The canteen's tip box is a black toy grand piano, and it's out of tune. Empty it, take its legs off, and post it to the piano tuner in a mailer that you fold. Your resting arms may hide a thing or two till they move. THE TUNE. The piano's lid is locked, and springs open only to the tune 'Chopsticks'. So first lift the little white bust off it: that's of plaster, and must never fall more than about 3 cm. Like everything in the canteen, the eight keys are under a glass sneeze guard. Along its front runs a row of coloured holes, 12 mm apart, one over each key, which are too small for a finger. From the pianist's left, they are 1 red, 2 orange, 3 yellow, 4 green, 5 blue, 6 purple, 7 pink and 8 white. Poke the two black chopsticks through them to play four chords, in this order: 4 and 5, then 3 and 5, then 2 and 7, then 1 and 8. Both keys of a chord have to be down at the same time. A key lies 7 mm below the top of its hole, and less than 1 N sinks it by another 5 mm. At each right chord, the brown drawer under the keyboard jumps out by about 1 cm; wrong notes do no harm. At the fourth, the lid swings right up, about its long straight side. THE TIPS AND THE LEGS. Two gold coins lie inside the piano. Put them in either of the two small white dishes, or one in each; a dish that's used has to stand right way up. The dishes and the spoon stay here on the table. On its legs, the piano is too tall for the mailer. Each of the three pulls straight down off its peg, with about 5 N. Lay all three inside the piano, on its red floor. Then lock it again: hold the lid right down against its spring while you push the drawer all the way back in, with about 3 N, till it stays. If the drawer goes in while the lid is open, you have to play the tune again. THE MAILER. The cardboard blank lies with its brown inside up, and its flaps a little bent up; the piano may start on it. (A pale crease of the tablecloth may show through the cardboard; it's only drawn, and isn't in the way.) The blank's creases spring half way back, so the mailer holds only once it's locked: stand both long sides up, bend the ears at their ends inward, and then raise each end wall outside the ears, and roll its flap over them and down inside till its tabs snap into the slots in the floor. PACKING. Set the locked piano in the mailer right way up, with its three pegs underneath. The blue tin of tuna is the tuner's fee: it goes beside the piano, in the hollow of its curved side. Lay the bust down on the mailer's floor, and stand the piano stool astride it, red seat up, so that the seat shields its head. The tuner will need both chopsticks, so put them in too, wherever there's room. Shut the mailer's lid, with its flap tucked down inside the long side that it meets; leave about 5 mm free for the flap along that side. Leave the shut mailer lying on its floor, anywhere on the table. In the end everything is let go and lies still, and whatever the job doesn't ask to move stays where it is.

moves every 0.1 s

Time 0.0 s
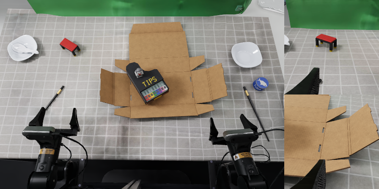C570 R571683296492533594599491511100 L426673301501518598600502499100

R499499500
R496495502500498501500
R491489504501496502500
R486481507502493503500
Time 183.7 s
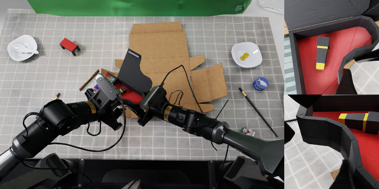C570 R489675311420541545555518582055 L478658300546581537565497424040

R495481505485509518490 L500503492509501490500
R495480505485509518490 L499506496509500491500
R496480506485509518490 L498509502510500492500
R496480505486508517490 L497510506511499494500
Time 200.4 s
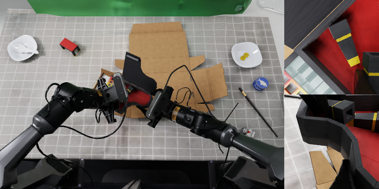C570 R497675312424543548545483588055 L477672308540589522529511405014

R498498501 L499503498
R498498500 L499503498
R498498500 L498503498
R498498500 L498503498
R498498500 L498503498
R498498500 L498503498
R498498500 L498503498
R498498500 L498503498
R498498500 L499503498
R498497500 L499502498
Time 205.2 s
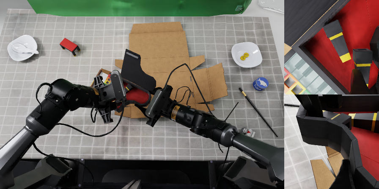C570 R496672312422540548546485588055 L475665307538590521527511404021

R503510499501499495490 L502498501
R503510499501499495490 L501499501
R503510498501499495490 L501499500
R503510498501499495490 L501499500
R503510498501499495490 L502499500
R503510498501499495490 L502499500
R503510498501499495490 L502499500
R503510498501499495490 L502499500
R503510498501499495490
R503510498501499495490
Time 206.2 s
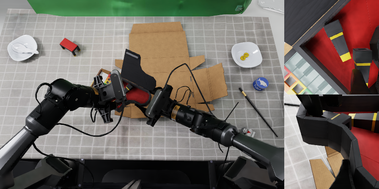C570 R496673312422540548546484588055 L475665307538590522528511405020

R503509498500499496490
R503508499
R502507498
R502506498
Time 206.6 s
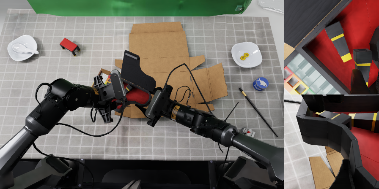C570 R496673312422541548544482588055 L476665307539590522528511405020

R502506499
R502506499
R502506499
R502506499
R502506499
R502506499
R502506499
R502506499
R502506499
R502503497494502504490 L497489496502499498500
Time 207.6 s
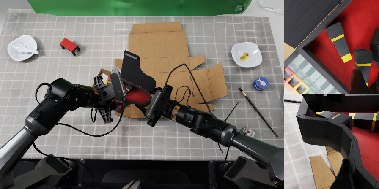C570 R496673312422542547545483588055 L476665307539589522528511405020

R502499495489504510490 L494477492504497495500
R502495493486505514490 L490471486505496493500
R501490492485505517490 L486472480505495493500
R500486491485505518490 L483480478504493493500
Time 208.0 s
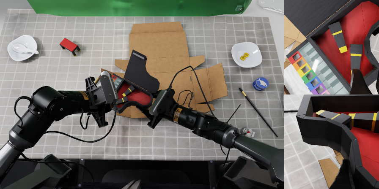C570 R497673310420539546551503586055 L473655303546584530533515407020

R500485491485505519490 L481488477503491493500
R501485491484505519490 L482498481501490493520
R502485492484505519490 L483504486501489493520
R502485492484504519490 L487509495502489493511
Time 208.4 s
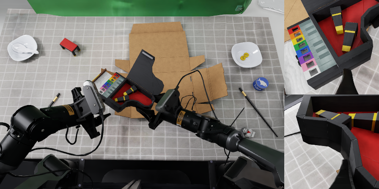C570 R497670307416531545554528580055 L468653296550578537544514412039

R502485492484503518490 L490511501503488492500
R503485491484503518490 L494512510504488492500
R503485491484502518490 L497512516505487491500
R503486490484501518490 L500511523506488491500
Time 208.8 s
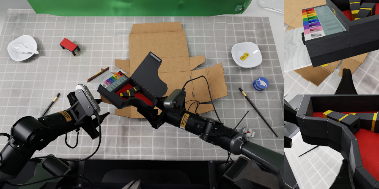C570 R498667304414523544550553569055 L467656299552571547557512419040

R503486490484501517490 L502510526507488491500
R502489492490500512490 L501506520506492494500
R502490493492500510490 L502504518505494495500
R502490493493499509490 L502504518505495496500
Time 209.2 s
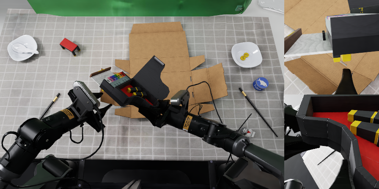C570 R498664302412518543543568559055 L467657304553564556565512425040

R502491493493499509490 L503505518505495496500
R501491494495499508490 L503505515503496497500
R501492494496499507490 L502504512502497498500
R502492495496499507490 L502504510502498499500
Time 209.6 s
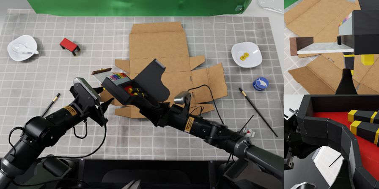C570 R498663301411515542538576553055 L469657309553558561569513428040

R502492495496500507490 L502505509502498499500
R502492495496500507490 L502505510502498499500
R502492495496499507490 L503505510502498499500
R501493496497499506490 L502505507
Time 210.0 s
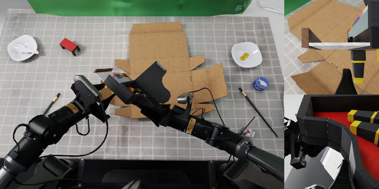C570 R499661299410512542532583546055 L470656312553555565571513431040

R500494497499499504490 L501505504
R500496497 L500506501
R500496498 L500506501
R500496498 L500506500
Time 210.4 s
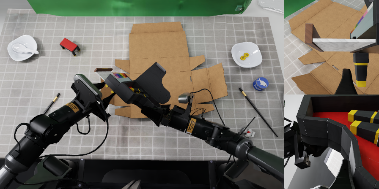C570 R499661299410511542531584544055 L470656313553554565571513431040

R500496498503499501490 L500506500
R500496498503499501490 L500506500
R500496498503499501490 L500506500
R500496498503499500490 L500506500
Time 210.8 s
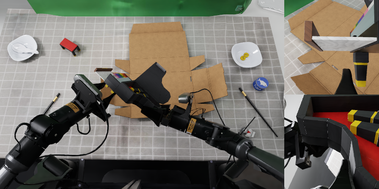C570 R499661299410510542530585544055 L470657313553554565572512431040

R500497498503499500490 L500505500
R500497498 L500503500
R500497499 L500502501
R500497498 L500502501
R500497499 L499502501
R500498499 L499502500
R500498499
R500498499
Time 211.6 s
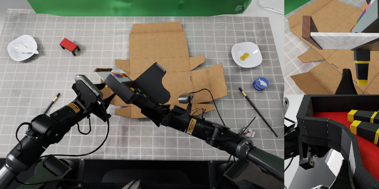C570 R499660299410510541530585544055 L470658313553555565571513431040

R500498499
R500498499
R500498499
R500498499
R500498499
R500498499
hold
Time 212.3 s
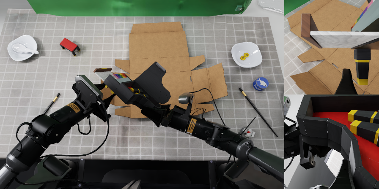C570 R499660299409510541530584546055 L470658313553555565571513431040

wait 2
L505507505500499499500
L510515509
L513520512499499499500
L514520513
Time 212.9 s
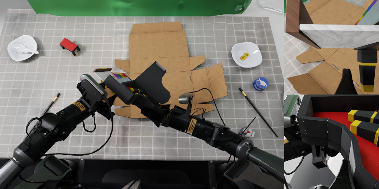C570 R499660299409509541530583546055 L472663316552555565572513432040

L511514511
L509509508
L506506504
L504502501
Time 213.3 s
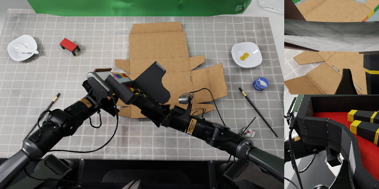C570 R499660299409509541530583546055 L474667319551556565572513432040

L503501500499500499466
L503501499498500499466
L502501499498500499480
L502500499499500499493
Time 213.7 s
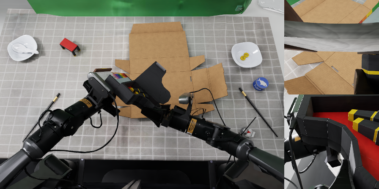C570 R499660299409509541530583546055 L475667319552556565572512432014

L501500500499500500493
L501500500499500500493
L499506497498500501490
L498512494496500501490
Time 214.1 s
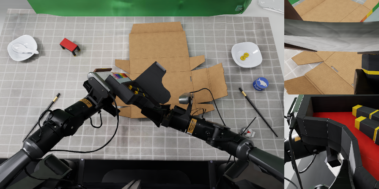C570 R499660299409510541530583546055 L475667318552556564572512432014

L497515492495499502490
L497518490494499502490
R500498501 L496518490494497501490
R500496502 L496518489493495500490
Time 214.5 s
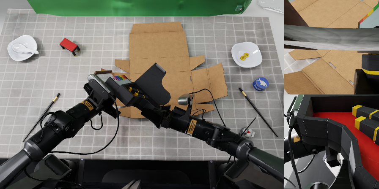C570 R499662298409512541531583546055 L475669317551557564574509433014

R500495502 L496518490493496501490
R499494503 L495518490493498502490
R499493503500501503490 L494517491495502505490
R499493503501501503490 L494516492496505506490
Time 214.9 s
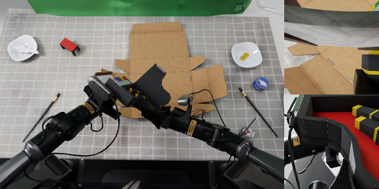C570 R499662298409512540532583546055 L475670316550558564575508434014

R499492503501501503490 L494516492497507507490
R499491504501501503490 L494516491497508507490
R499492503501501503490 L494516490496506506490
R499493502 L495511491497504503490
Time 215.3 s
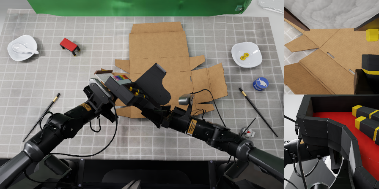C570 R499661298410511541531583546055 L473674315551561560569513429014

R499495502 L496507492496498499490
R499495501 L497507491495493497490
R499496501 L498503494496493496490
R499497501 L499500497499496498490
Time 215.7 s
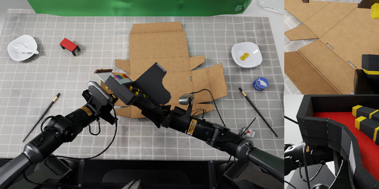C570 R499661298409510541530584546055 L472677313548564560573509432014

R499497501 L500497499
R499497501 L501497499
R499498501 L501497499
R499498501 L501497499
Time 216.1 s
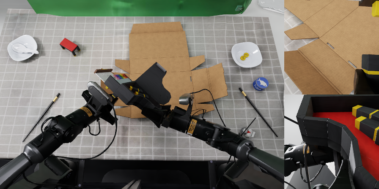C570 R499661298410510542530584546055 L471677313548564560573508433014

R499498501 L501497499
R499498501 L501497499
R499498501 L501497499
R499498501 L501497499
L501497499
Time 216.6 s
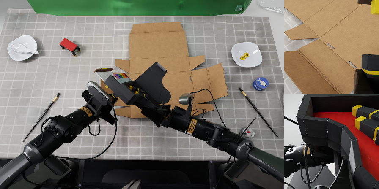C570 R499660299410509542530584546055 L471677313548564560573508433014

L501497500
L501498500
L501498500
L501498500
L501498500
L501498500
L501498499
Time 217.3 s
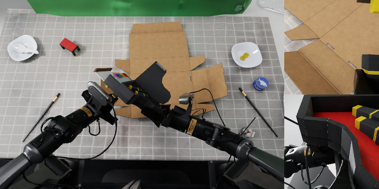C570 R499660299410509542530584546055 L471676313548563560573508433014

L501498500
L501498500
L501498500
L501498500
R498504503506499495490 L495500487497501500490
R495509505512499489490 L489502475493501501490
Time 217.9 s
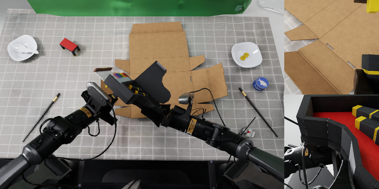C570 R499660299410510542531581549055 L471676311549563560573508432014

R492512507516498485490 L486498465490501502490
R491518507517498482490 L485494460489500501490
R491520508517497481490 L485485463490497498490
R492521507517497481490 L485476469492495496490
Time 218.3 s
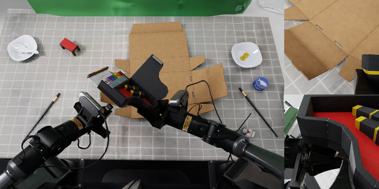C570 R497663302411517543543564564055 L466673299549569553573500432014

R492520507517496481490 L486471477494493495490
R492520507517496482490 L486469482495491494490
R493519507516495482490 L488470491497489493490
R493519506516495482490 L490473498497488493490
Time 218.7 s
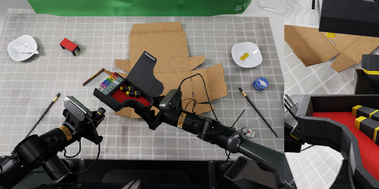C570 R495668304413526543550541577055 L463663294550567555579491439014

R494519506516495482490 L495479506497487494490
R494519506516494481490 L499483512497487495490
R494519506516494482490 L505493517497487498490
R495519506515494482490 L510502520496488500490
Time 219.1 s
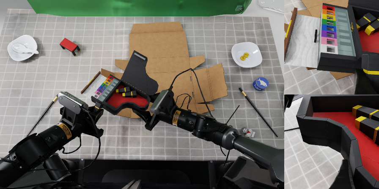C570 R493672307416534542549515586055 L464658297546566559586485451014

R495518505514494483490 L512512520496490503490
R496517505511495485490 L511515518497493504490
R497515504509495487490 L511514515498495503490
R498512503505497492490 L508509510499497502490
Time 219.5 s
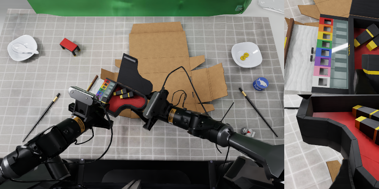C570 R492675308419541542545497589055 L467663302539570560590487458014

R499511502504497493490 L505509507499498502490
R499510501503498494490 L503510505499499503490
R499510501503498494490 L502512504499499503490
R499510501503498494490 L502512503499499503490
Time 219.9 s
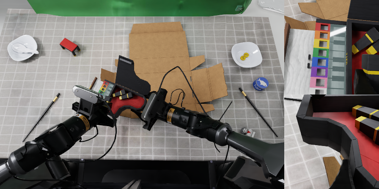C570 R492676309420543542541487590055 L468666303536572560591488459014

R499509501502499494490 L502511503499499503490
R499509502501499495490 L502510503499499503490
R499509502501499495490 L501510503499499503490
R500509501500499496490 L501508503499499503490
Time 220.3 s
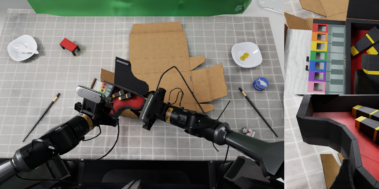C570 R491677309421545542538482591055 L469668304534573559591489460014

R500508501500500497490 L500506502
R500507500 L500504501
R500507500 L500502501
R501507500 L500502501
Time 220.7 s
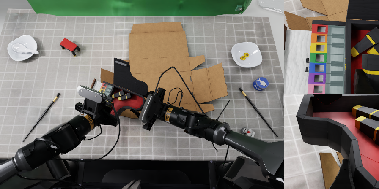C570 R491677309422545543537479591055 L469669304533574559591490461014

R501507500497501499490 L500502501
R501507500497501499490 L500502501
R501507500497501499490
R501507500497501499490
R501507500497501499490
R501507500497501499490
